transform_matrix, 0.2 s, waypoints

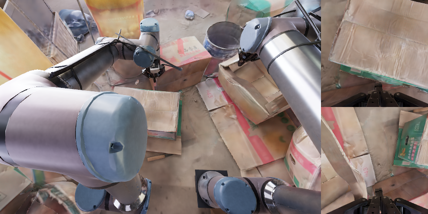R 528 -345 484, 18 12 -97, -3 99 12, 0. L 553 60 313, -9 -1 -100, -18 98 1, 1. Camera 82 0 945, 42 3 -91, 3 -100 -1
right matrix: -0.982 -0.032 0.185 0.528 -0.009 0.992 0.124 -0.345 -0.187 0.120 -0.975 0.484; gripper: 0.000
left matrix: -0.979 -0.181 -0.092 0.553 -0.181 0.983 -0.011 0.060 0.092 0.006 -0.996 0.313; gripper: 0.001

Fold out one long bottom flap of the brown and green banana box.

right matrix: -0.984 -0.018 0.178 0.508 0.005 0.992 0.129 -0.353 -0.178 0.128 -0.976 0.492
left matrix: -0.975 -0.206 -0.083 0.572 -0.206 0.978 -0.010 0.049 0.084 0.008 -0.996 0.318; gripper: 0.000
